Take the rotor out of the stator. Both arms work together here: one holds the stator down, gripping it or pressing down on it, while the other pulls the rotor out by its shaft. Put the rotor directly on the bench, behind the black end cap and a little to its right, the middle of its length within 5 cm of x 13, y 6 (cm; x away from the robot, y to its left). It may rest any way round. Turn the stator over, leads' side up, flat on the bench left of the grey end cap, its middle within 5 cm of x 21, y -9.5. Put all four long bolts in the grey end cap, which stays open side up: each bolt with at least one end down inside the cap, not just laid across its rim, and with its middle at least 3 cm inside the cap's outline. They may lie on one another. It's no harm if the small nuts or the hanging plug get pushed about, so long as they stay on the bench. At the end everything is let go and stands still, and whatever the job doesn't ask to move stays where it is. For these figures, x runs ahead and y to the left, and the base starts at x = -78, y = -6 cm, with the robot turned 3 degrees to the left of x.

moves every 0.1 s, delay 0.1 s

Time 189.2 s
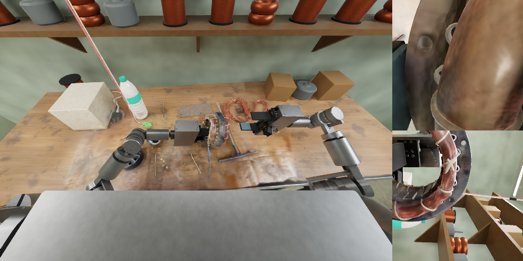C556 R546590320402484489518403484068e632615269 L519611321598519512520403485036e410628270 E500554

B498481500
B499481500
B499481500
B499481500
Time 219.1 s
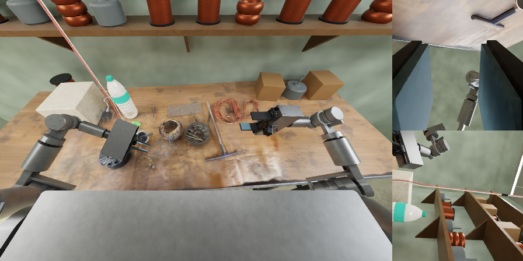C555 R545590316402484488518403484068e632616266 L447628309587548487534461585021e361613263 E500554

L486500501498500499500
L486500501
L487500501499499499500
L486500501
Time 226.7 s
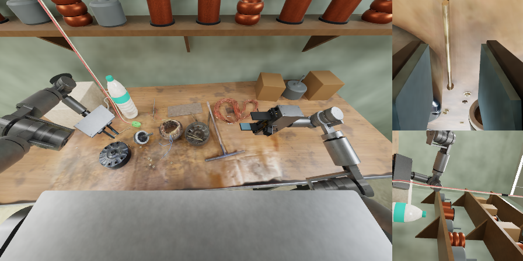C555 R545590316402484488518403484068e632616266 L389648338552582476543499590021e369575298 E500554

L503506497500501502492
L502508496
L503506497501500502500
L503506497e492512491
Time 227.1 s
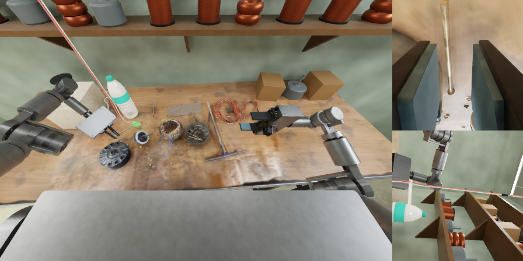C555 R545590316402484488518403484068e632616266 L390649338550583476544499590015e367578295 E500554

L502505497
L502504498500500501500
L502504498
L501504498500500501500
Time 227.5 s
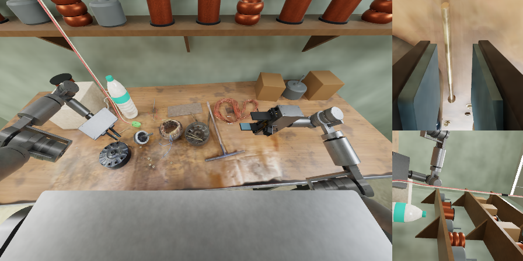C555 R545590316402484488518403484068e632616266 L391652337549584477544499590014e364582293 E500554

L501503499500501502500
L502503499
L502503499
L501502498
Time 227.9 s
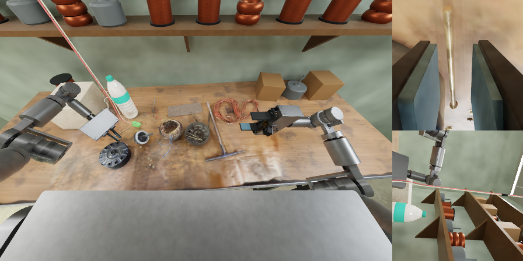C555 R545590316402484488518403484068e632616266 L391653336547585477545500589014e364583292 E500554

L501502498501500501500
L501503499
L501503499
L501502499
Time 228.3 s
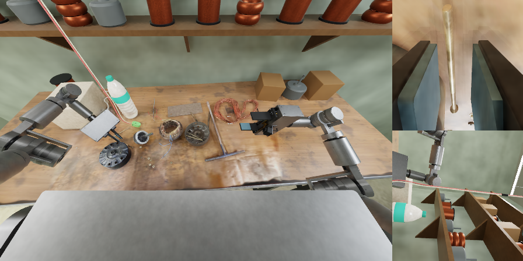C555 R545590316402484488518403484068e632616266 L392654336546586477545499589014e363585290 E500554

L501502499500500501500
L501502499
L502502498
L502502499
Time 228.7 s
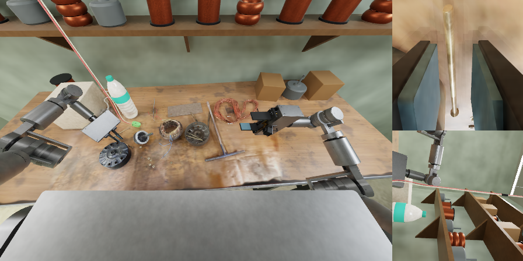C555 R545590316402484488518403484068e632616266 L392655336546586477545500589014e363585290 E500554

L501502499500500501500
hold
hold
hold
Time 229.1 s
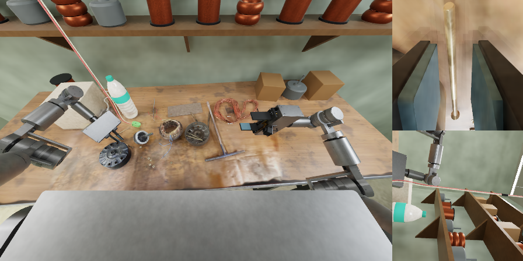C555 R545590316402484488518403484068e632616266 L393655335545586477545500589014e363586289 E500554

hold
L500501500
L500502500
L500503500
L500503500
L500502500
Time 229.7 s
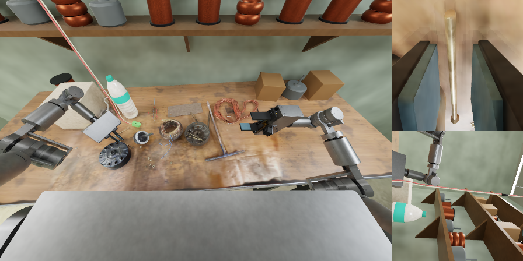C555 R545590316402484488518403484068e632616266 L393656335545587478545500589014e363586290 E500554

L500503500
L500503500
L500502500
L500500500
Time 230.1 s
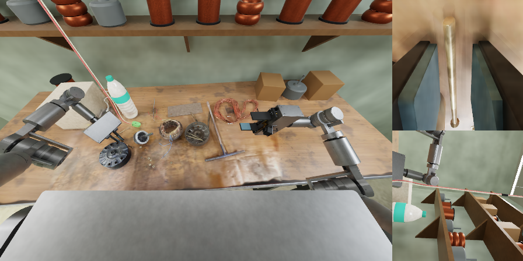C555 R545590316402484488518403484068e632616266 L393657335545586478545500589014e363586290 E500554

hold
hold
hold
L500501500500500500487
L500501500500500500487
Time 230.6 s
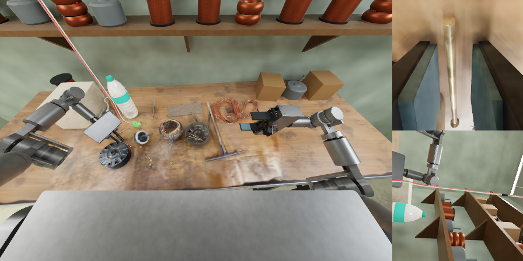C555 R545590316402484488518403484068e632616266 L393657336545586478545500589009e363586290 E500554

hold
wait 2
L500488500
L500476500
L499462498
